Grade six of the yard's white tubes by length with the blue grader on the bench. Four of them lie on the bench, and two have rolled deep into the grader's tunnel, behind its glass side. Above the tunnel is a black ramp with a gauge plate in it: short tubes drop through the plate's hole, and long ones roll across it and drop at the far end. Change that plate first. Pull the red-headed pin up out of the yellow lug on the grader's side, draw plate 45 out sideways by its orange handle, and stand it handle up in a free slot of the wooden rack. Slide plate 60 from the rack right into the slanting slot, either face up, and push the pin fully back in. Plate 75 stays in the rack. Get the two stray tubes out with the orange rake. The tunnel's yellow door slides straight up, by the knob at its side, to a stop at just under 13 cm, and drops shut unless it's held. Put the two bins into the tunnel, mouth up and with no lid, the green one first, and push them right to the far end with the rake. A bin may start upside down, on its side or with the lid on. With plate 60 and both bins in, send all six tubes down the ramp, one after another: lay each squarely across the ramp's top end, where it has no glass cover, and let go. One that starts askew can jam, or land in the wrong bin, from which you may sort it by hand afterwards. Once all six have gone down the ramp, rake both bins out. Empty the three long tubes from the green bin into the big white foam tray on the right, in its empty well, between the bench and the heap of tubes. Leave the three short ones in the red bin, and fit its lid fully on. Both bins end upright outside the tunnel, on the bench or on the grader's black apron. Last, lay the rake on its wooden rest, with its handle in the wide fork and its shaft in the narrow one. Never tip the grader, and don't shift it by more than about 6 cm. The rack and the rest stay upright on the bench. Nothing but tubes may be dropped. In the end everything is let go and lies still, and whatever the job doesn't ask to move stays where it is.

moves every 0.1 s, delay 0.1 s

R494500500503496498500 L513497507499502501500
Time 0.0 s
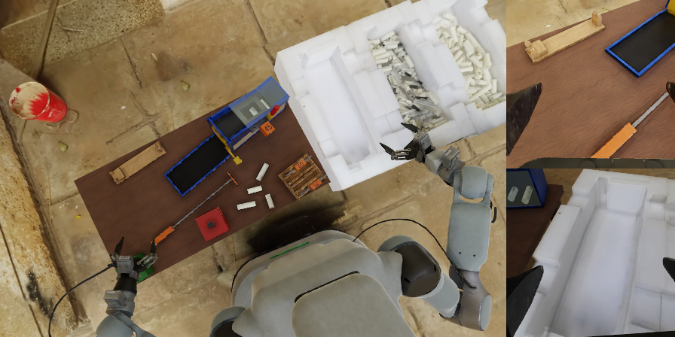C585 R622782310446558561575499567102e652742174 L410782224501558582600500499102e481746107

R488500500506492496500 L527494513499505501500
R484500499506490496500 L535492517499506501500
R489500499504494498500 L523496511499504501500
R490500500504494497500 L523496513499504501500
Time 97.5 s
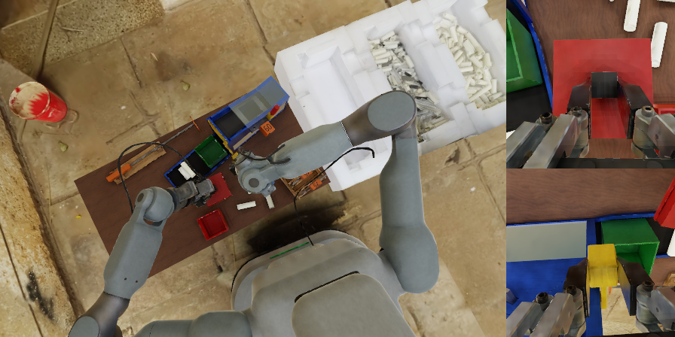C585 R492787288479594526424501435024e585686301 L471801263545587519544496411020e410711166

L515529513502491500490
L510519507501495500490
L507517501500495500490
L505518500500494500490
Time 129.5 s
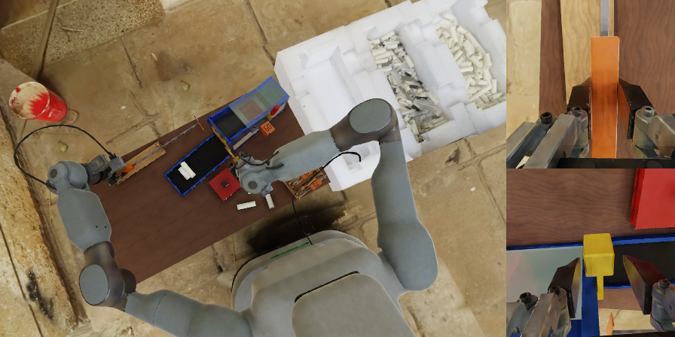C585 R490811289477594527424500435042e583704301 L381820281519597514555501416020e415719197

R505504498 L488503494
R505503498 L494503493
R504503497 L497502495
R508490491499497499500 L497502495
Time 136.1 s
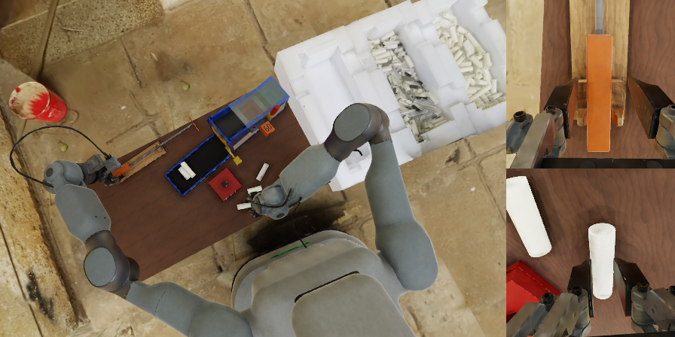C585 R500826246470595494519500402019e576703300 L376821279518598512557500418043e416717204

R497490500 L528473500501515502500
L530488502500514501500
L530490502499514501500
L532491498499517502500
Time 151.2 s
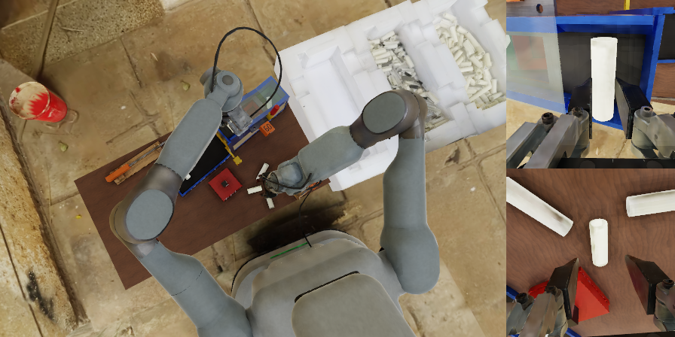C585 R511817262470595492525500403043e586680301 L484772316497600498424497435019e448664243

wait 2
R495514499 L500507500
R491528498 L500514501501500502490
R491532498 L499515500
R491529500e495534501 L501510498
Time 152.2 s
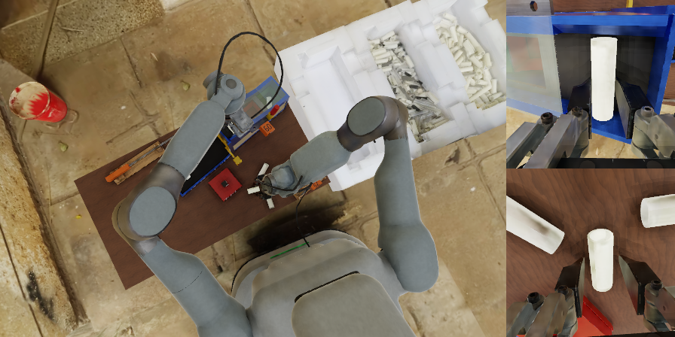C585 R507830261470595492525500403026e583693301 L484777316495600499424496435023e448666244

R500500501500500500482
R500500501500500500482
R500500501500500500482
hold
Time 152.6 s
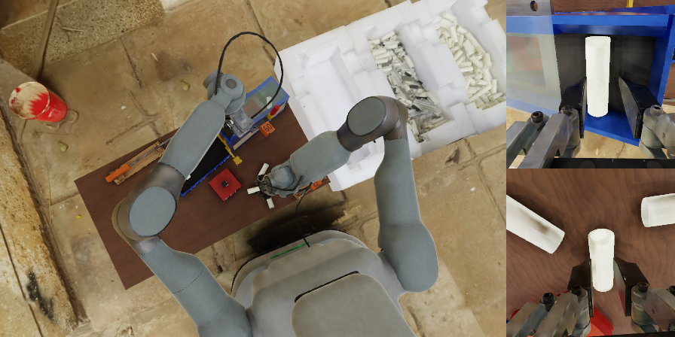C585 R507830261470595492525500403019e583693301 L484777316495600499424496436028e448665244

R500483501 L500480500
R500466501 L501458500
R498473501 L501465504e496490494
R499490499 L500487503e496501498
hold
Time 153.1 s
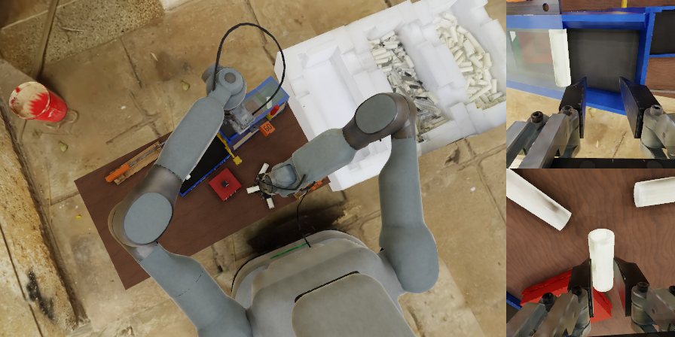C585 R507822262470595492525500403019e585687301 L485766316495600499423496436028e448662242

hold
hold
hold
hold
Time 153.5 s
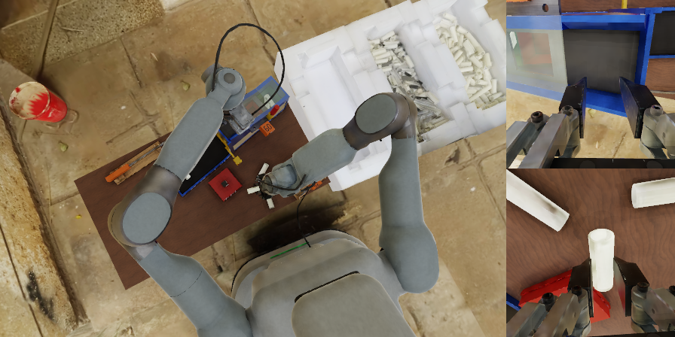C585 R507822261470595492525500403019e585687301 L485766316495600499424496436028e447663242

hold
hold
hold
hold
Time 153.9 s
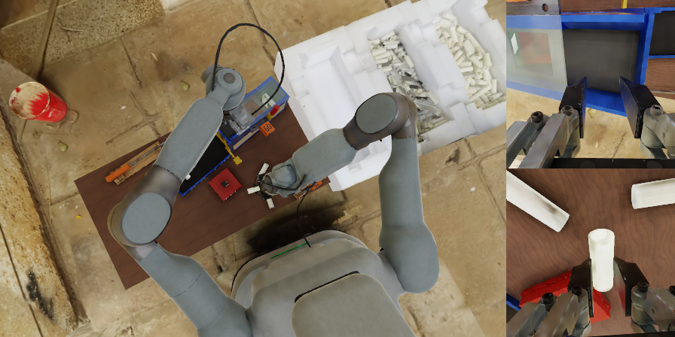C585 R507822261470595492525500403019e585687301 L485766316495600499424496436028e447663242

hold
hold
R497486507498505500490 L489496492
R495473514495510501490 L478493483
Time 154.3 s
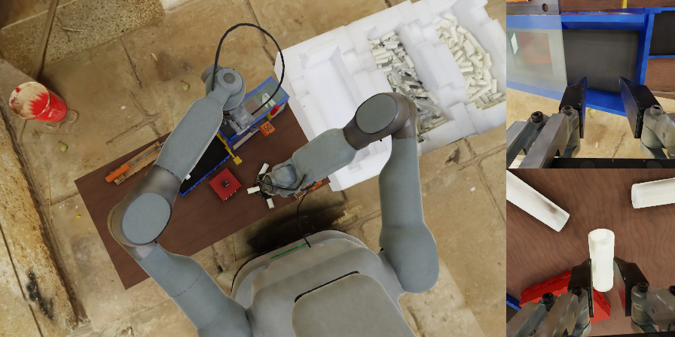C585 R507821261470595492524499403019e586686301 L484766316495600499424496436028e446662241

R491469518496511503490 L473491481
R493471517496510502490 L476502480
R494469516495511502490e515478497 L476512480500500501500
R493469519496511502490e514477496 L476516479e486496484
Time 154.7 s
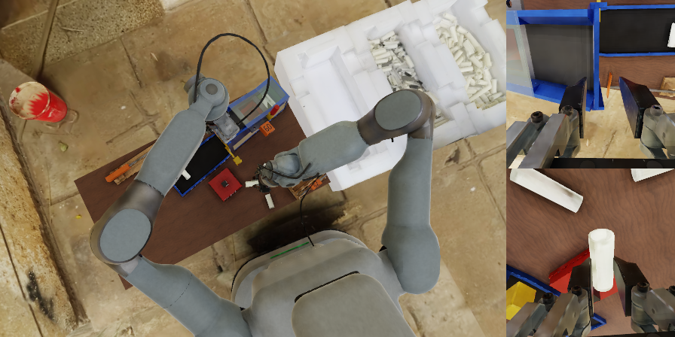C585 R505809267467594490508492401019e594680301 L474765309495600500424496435028e438660233

R494470520497510502490 L480519482e488498487
R495470519496511502490 L480523484
R495470520496511502490 L482526484
R495470520496510502490e512480493 L483528484
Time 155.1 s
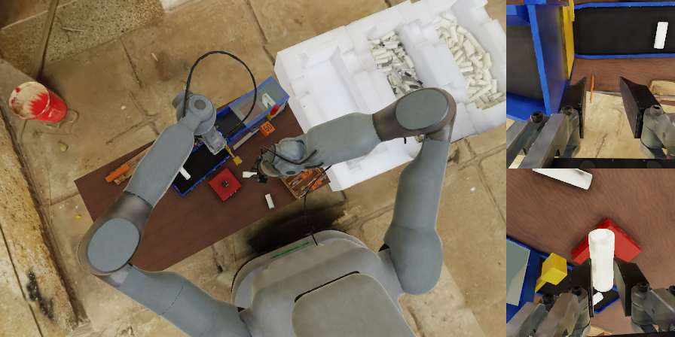C585 R503797275463592489492485401019e601672299 L465773302494600500424496435028e433662228

R494469522496511502490e510478493 L484529485
R495470524497512501490 L484529484500500499500
R495471523497511501490 L484528483500500499515e484517487
R494470524497511502490 L483527482500500499515e483519486
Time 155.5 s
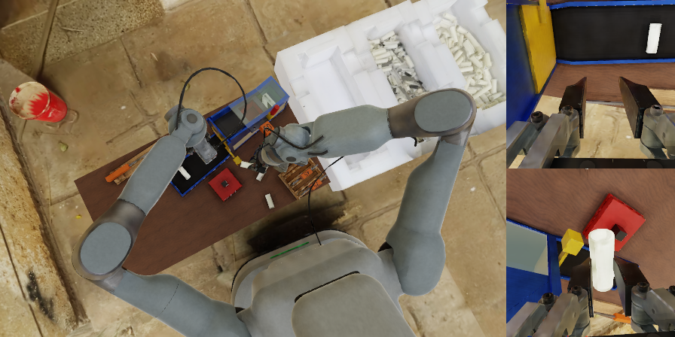C585 R502785282460591489477478405019e606665296 L458784297495600500424496435030e428666224

R494470524498512502490 L486527483500500498511
R493471525498512502490e503479491 L485526483
R492471524497512502490e500478491 L483528482499500498500
R492473526498511501490 L484526482
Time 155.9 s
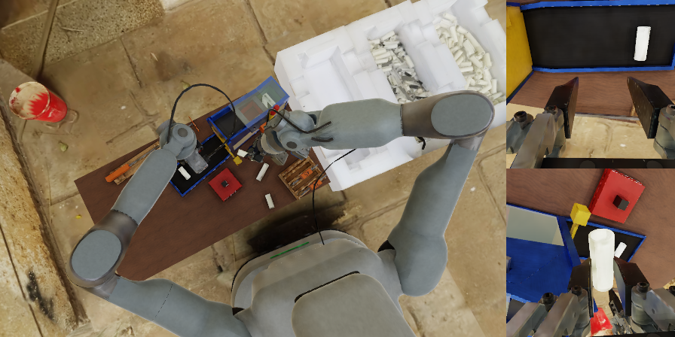C585 R499773290456589491462472412019e610659294 L451795290496600501424498435043e422673219

R490478527498511501490 L483527483
R486481529497512501490 L483528484500500499500e489520486
R485483529497511501490 L483528483e489521486
R483492530497511501490 L484527485499499498500
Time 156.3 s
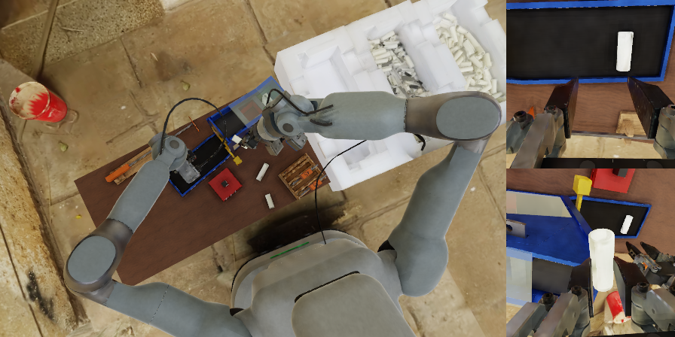C585 R495764299453588493449467421019e608655292 L444806284497600500424498436043e418679214

R482502530496512501490e480500504 L484526488500500498500
R483507528496511501490e480503505 L482526488
R490505520499507501490 L489517491
R494510514499505501490 L496507497
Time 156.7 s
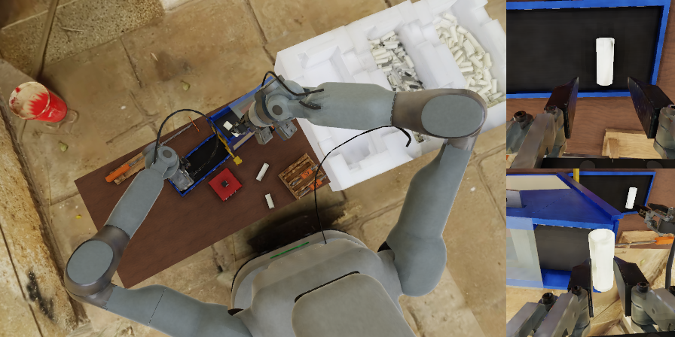C585 R488763309451587495439462431019e602656293 L438815279499600500423500436043e415684211

R495515510497505500490 L498501500e498504497
R495516509497505500490 Le498503497
R496512509498504501490
R498510507499504501490
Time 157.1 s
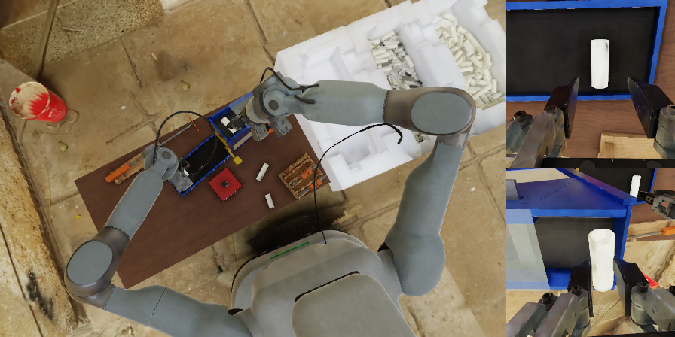C585 R486767313449586496435459436019e600658295 L437817278499600500424500435043e415686210

R498509505499503500490e493500500
R499507504499502500490e492498500
R498506505500502500490
R499506506500502500490
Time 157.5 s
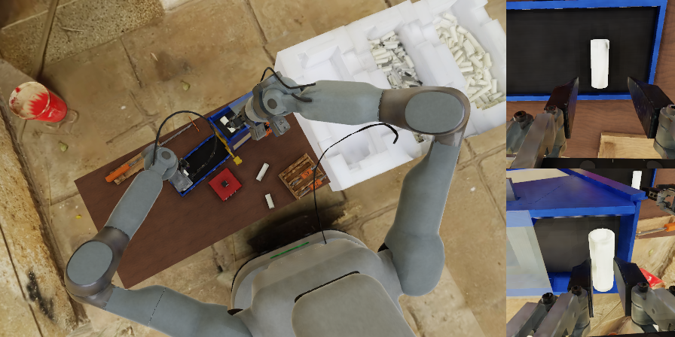C585 R485770314448586496433457440019e598659295 L437816278499600500424500435043e415686210

R498506504499502500490
R499506504
R499504503
R500503502
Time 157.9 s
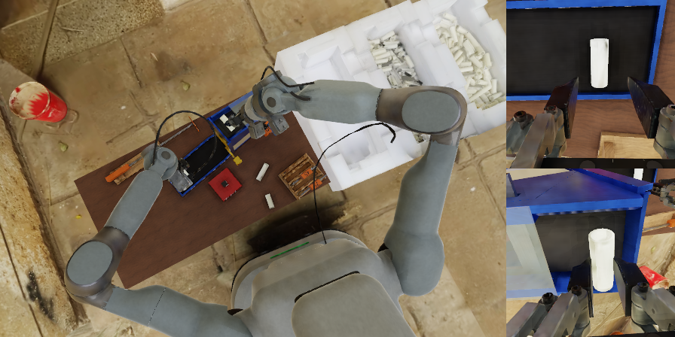C585 R484772315448585496432456442019e597660296 L437816278499600500424499435043e415686210

R500502502
R500502501
R500502501
R500502501
R500502501
R500502501
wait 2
